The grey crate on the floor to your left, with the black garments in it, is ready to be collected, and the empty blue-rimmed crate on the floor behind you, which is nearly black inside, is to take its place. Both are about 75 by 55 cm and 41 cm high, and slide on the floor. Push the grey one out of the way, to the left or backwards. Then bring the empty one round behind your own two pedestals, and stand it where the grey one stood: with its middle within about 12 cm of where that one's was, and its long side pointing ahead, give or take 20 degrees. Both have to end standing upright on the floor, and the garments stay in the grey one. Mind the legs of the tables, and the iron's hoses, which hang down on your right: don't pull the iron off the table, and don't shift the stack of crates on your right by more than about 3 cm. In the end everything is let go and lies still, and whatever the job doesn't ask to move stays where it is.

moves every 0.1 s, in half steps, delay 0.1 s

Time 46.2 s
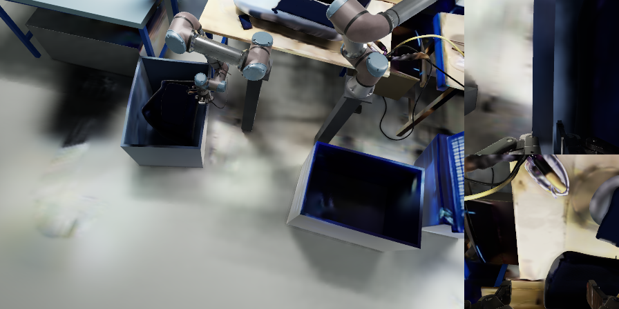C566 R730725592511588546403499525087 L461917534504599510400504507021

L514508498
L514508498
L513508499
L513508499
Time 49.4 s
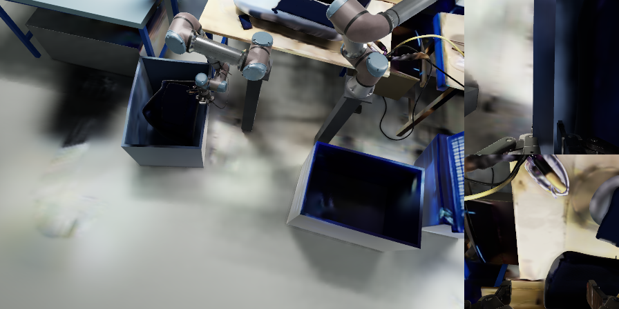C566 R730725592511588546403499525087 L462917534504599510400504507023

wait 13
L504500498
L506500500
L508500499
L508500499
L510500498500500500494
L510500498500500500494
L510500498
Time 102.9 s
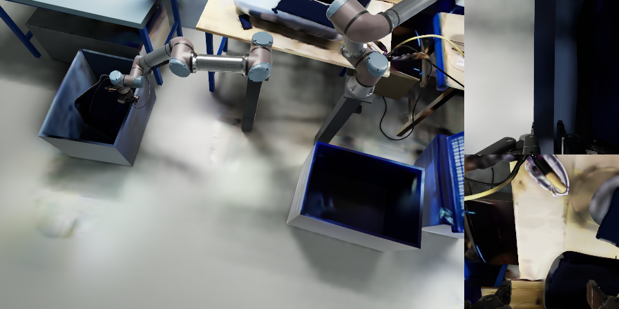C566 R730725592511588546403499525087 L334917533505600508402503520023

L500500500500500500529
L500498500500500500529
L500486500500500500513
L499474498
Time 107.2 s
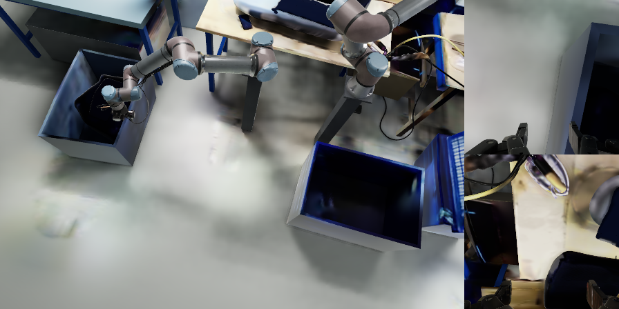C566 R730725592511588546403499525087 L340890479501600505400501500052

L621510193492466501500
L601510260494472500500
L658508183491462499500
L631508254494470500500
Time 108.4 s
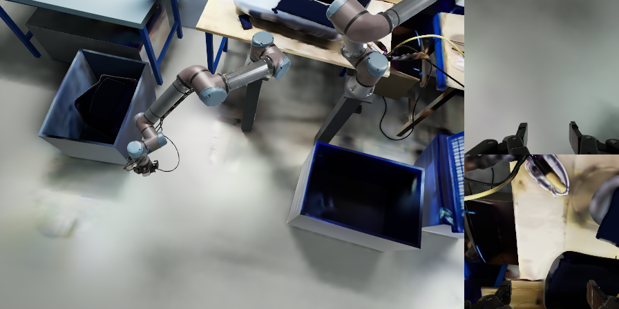C566 R730725592511588546403499525087 L387889390500600497407499464052

L647508362497478497500
L736508306494468496500
L691508348495474498500
L660508378497480497500
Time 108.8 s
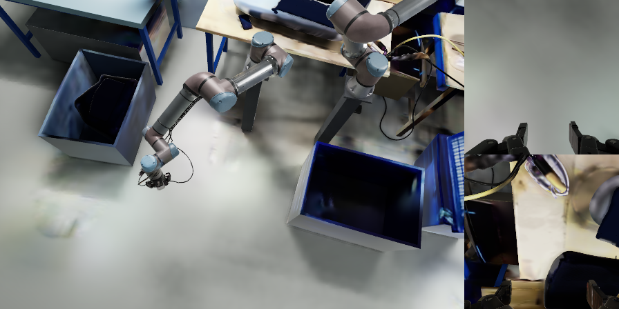C566 R730725592511588546403499525087 L409889369501600494411499454052

L754508329494468496500
L707508368497474497500
L673508395497480497500
L772506356494468496500
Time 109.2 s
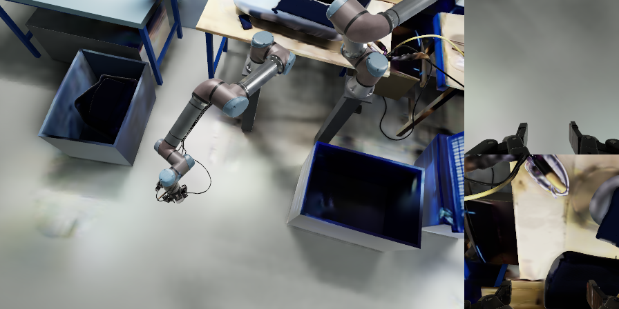C566 R730725592511588546403499525087 L434889351503600492417498445052

L719506391496476495500
L681508413497480497500
L780506386496470495500
L725508412496476495500
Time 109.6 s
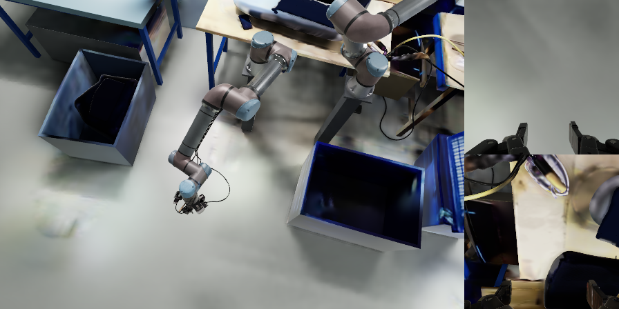C566 R730725592511588546403499525087 L459888337505599491423498437052

L851506387495462493500
L783506416496470495500
L718506441498476494500
L796506442497468493500
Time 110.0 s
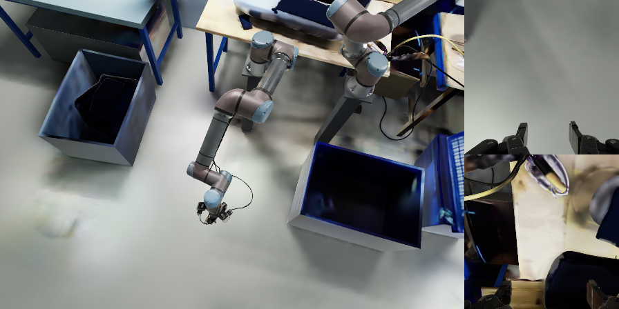C566 R730725592511588546403499525087 L492888325508599490431498427052

L732506459498476494500
L840506460497464493500
L773506475498472494500
L706508485498480496500
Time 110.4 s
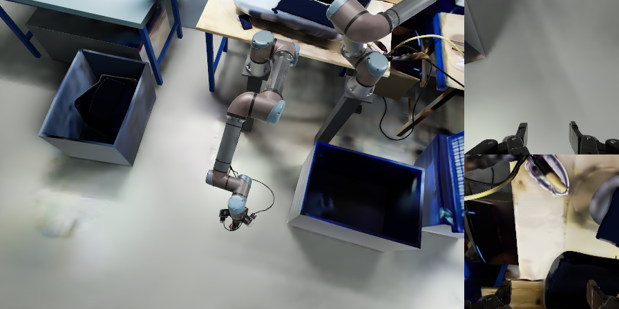C566 R730725592511588546403499525087 L524888318512599489440499420052

L772506495498472494500
L710506501498478496500
L799506512498470494500
L736506516498476494500
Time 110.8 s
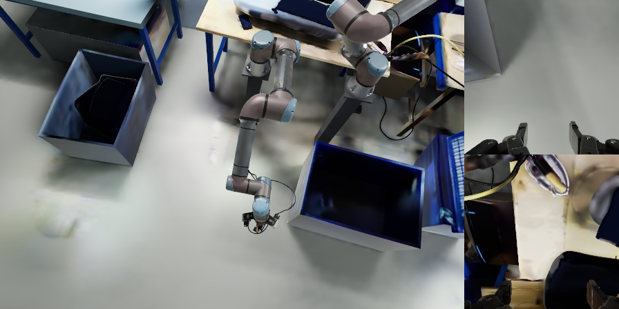C566 R730725592511588546403499525087 L557887316515598490450499413052

L792506532499470492500
L724506529500478494500
L761506547500474494500
L696506541500480496500
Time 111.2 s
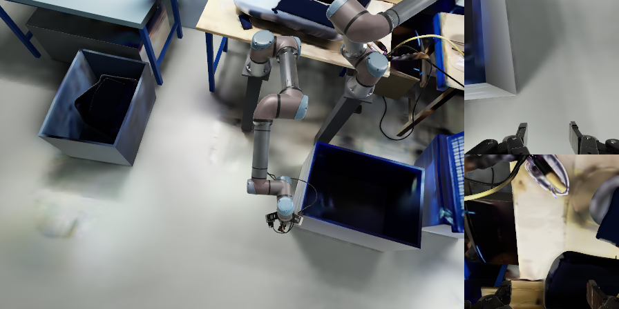C566 R730725592511588546403499525087 L584887318519598490459499409052

L720506553500476496500
L721506561500476496500
L710506563500478496500
L672506555500482496500
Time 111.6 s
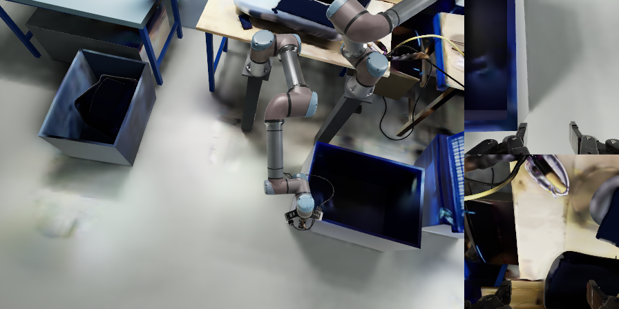C566 R730725592511588546403499525087 L614886325522597492469499405052

L616508541501488497500
L569508526501492497500
L535510516
L517510510
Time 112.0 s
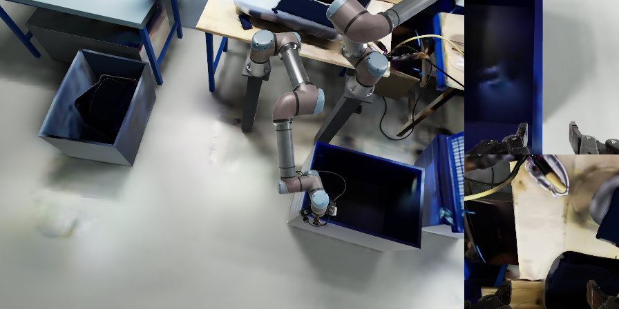C566 R730725592511588546403499525087 L628886329523597493473500404052

L507510508
L503510507
L500510506
L500508504
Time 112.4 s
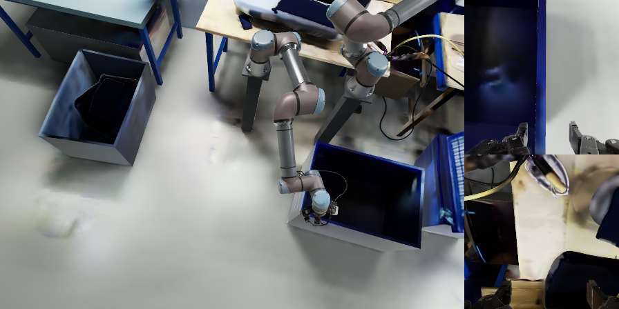C566 R730725592511588546403499525087 L629886329524597494474500403052

L499506503
L499504503
hold
hold
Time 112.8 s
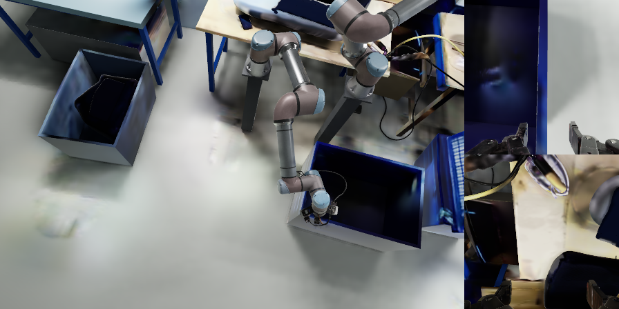C566 R730725592511588546403499525087 L629887330524597494474500403052

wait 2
L499496498
L499496498
L499496498
L498496496
L501508497
L502520499
L503532501
L502546504
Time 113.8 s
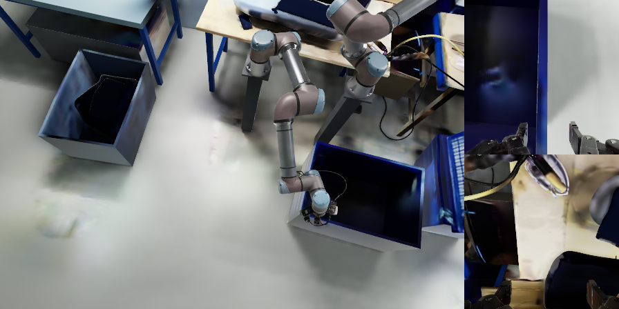C566 R730725592511588546403499525087 L629888330524597494474500403052

L501554508
L501554508
L503556507
L503554507
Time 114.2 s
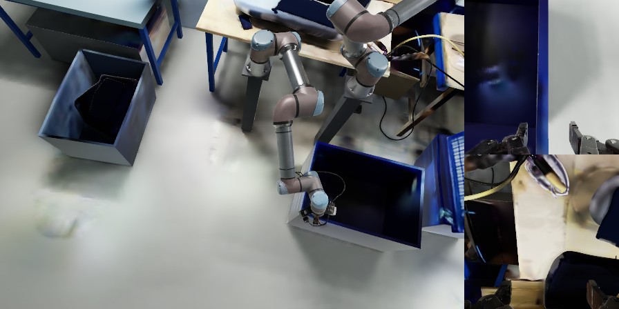C566 R730725592511588546403499525087 L629893330524597494474500403052

L503554507
L502554506
L502556506
L502556506
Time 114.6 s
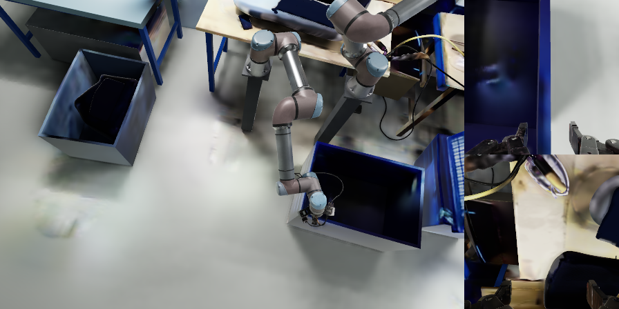C566 R730725592511588546403499525087 L629899331524597494474500403052

L502556506
L502556506
L502556504
L502554504
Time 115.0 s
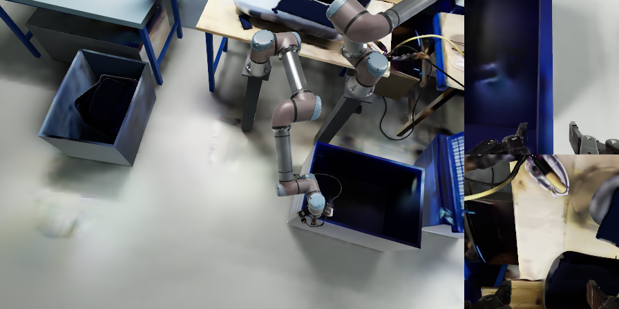C566 R730725592511588546403499525087 L629904331524597494474500403052

L502544504
L500540506501500502487
L500538506501500502487
L500538506501500502487
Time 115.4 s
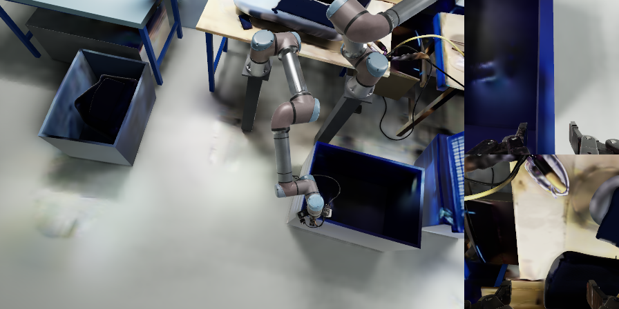C566 R730725592511588546403499525087 L629909331524597493474500403052

L500538504
L502536504
L502530504
L502522504500500500494
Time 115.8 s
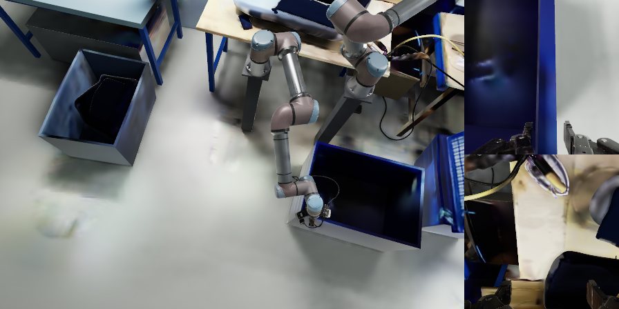C566 R730725592511588546403499525087 L629913331523597493474500403039

L502516506500500500494
L500512506500500500490
L502508504500500500490
L500508506502500499491
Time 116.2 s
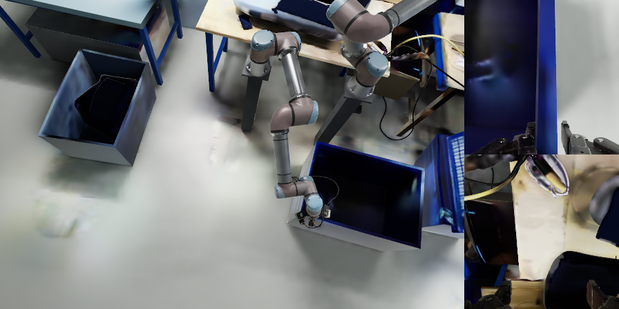C566 R730725592511588546403499525087 L629914331523597493474499404033

L502506504502500499492
L502504504502500499493
L501502502502500499493
L500498500500500500494
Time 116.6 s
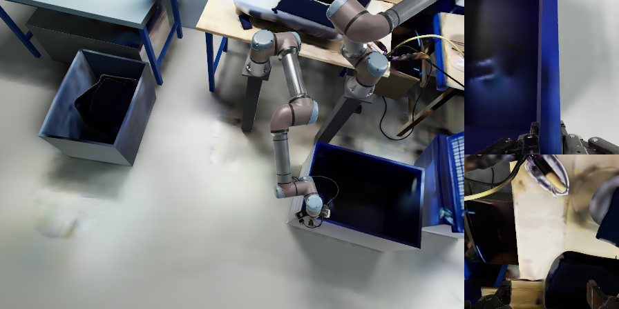C566 R730725592511588546403499525087 L629915331523597494474500403024

L500498500500500500494
L499496498500500500491
L499496498498500501491
L499496498498500501480
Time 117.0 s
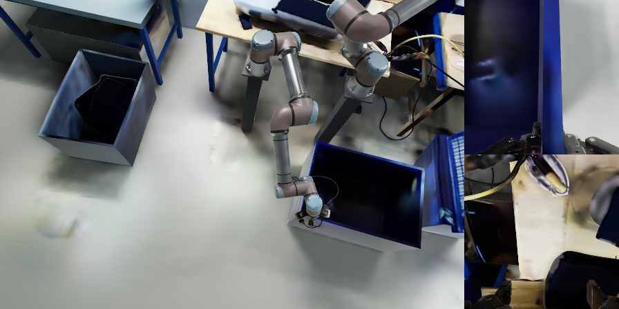C566 R730725592511588546403499525087 L629915332523597494474500403020

L499496498498500501480
L499492498500500500480
L499490498
L499484498
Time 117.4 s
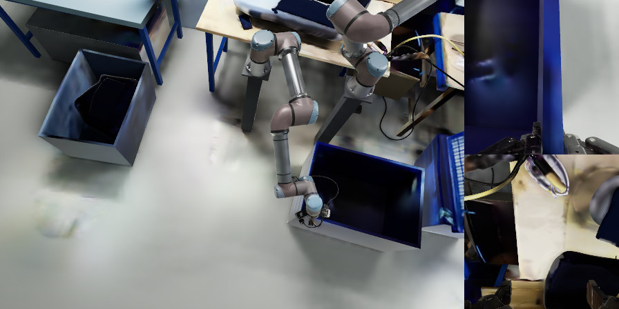C566 R730725592511588546403499525087 L629915332523597494474500403020

L499478498
L500472496
L501464493
L501460491
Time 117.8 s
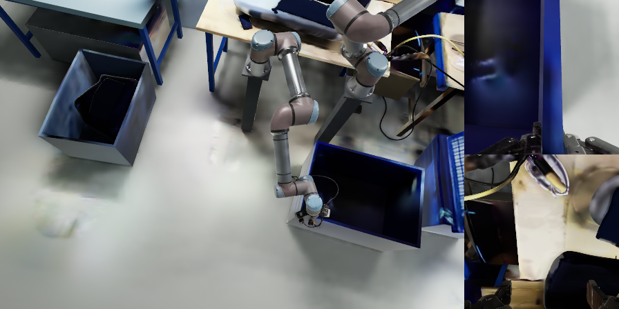C566 R730725592511588546403499525087 L629915333523597495474501403019

L502454488
L502460488
L502468488
L501474487
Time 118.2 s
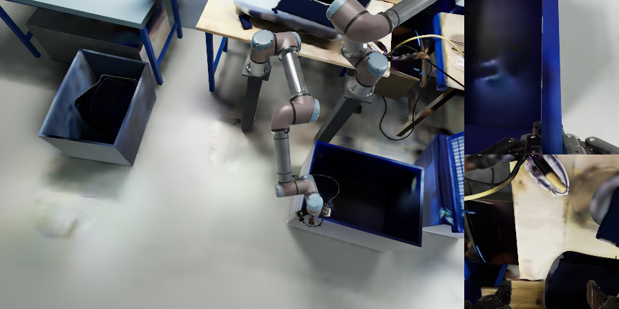C566 R730725592511588546403499525087 L629912333523597495474501403019

L501480487
L501482487
L502484488
L501486491
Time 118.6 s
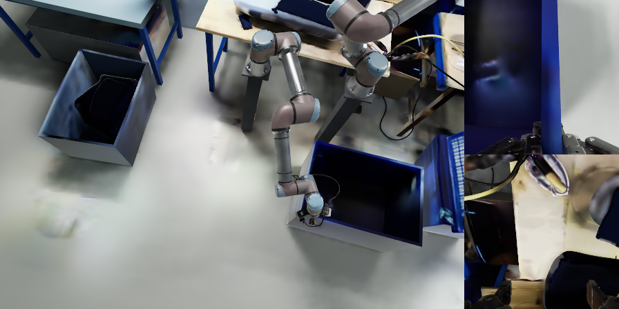C566 R730725592511588546403499525087 L629911333523597495474501403019

L501490491
L500494496
hold
hold
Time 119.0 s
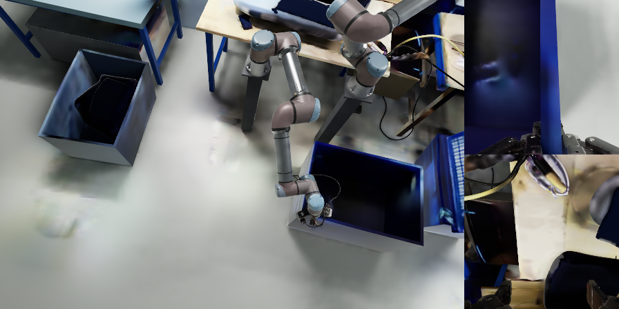C566 R730725592511588546403499525087 L629909331523597494474500403019

L499504503
L499504503
L499504503
L499504503
L499504503
L499504503
L499504503
L499504503
L497504503
L495504504
L491504504
L486504503498500501490
L482500503
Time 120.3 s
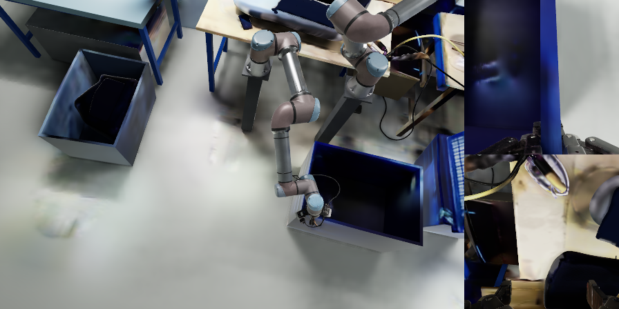C566 R730725592511588546403499525087 L628909332523597494474500404019

L477494501
L468492500496502502490
L461490499
L457490500496504502490
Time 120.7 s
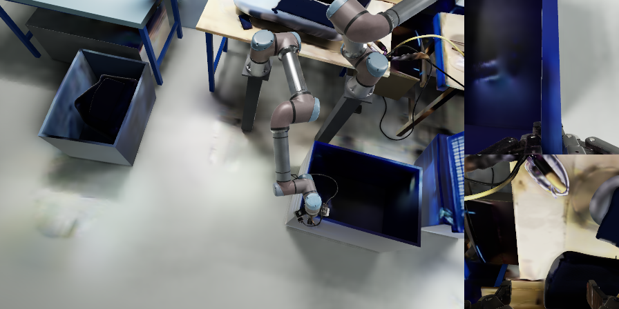C566 R730725592511588546403499525087 L626910333523597494474500404019

L452490500494504502490
L451490501494504502490
L451490501495502504490
L451490501
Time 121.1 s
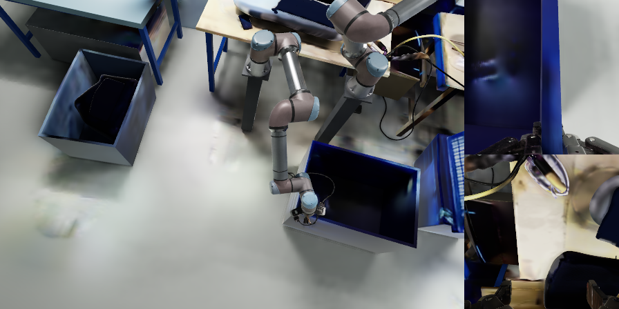C566 R730725592511588546403499525087 L620910333522597492472499404019

L453490502497502503490
L453490502
L453490502498504501490
L451490503
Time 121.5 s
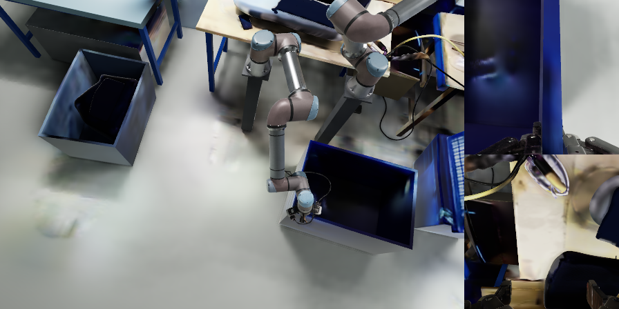C566 R730725592511588546403499525087 L614910334521597492471498404019

L451490503498504501490
L451490503
L451490503498504501490
L451492503
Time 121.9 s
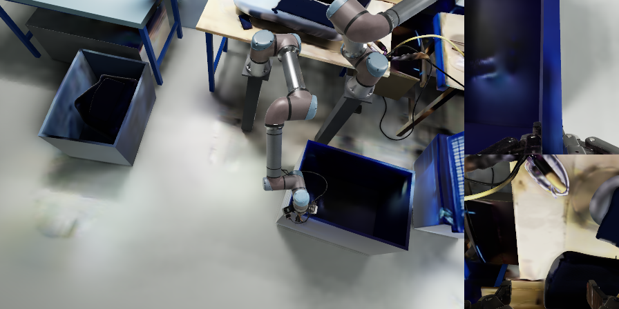C566 R730725592511588546403499525087 L608910335520598491470498405019

L453492502498506501490
L453492502
L453490502
L451490503499504503490
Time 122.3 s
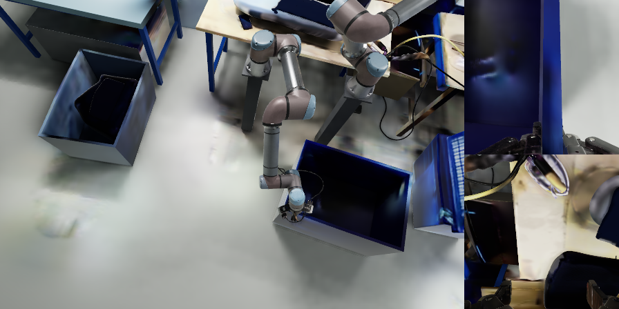C566 R730725592511588546403499525087 L603910336520598491468498405019

L451490501
L451490503499504503490
L451492503
L451492503498506501490
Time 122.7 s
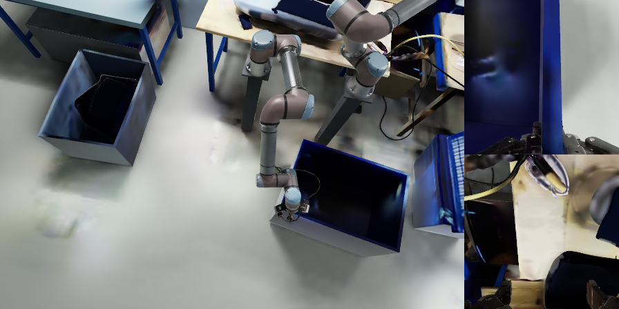C566 R730725592511588546403499525087 L597910337519598491466498406019

L451492503
L451490503
L451490503498504501490
L451490503
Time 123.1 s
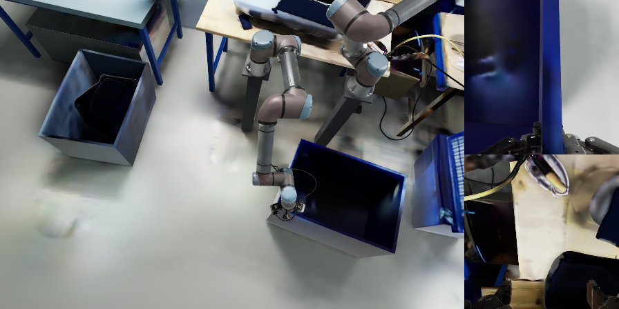C566 R730725592511588546403499525087 L591910338518598490464497407019

L451490503499504503490
L451492503
L451492503499504503490
L451492503
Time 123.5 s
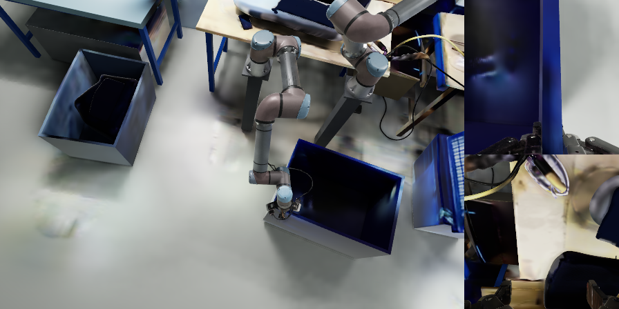C566 R730725592511588546403499525087 L585910339517598490463497407019

L452492504499504503490
L452492504
L452492504498504501490
L452492504498504501490
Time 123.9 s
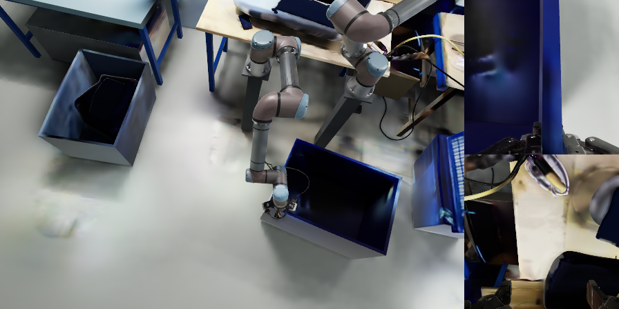C566 R730725592511588546403499525087 L579910340516598490462497408019

L450490505
L450490505498504501490
L450490505498504501490
L450492505501504502490
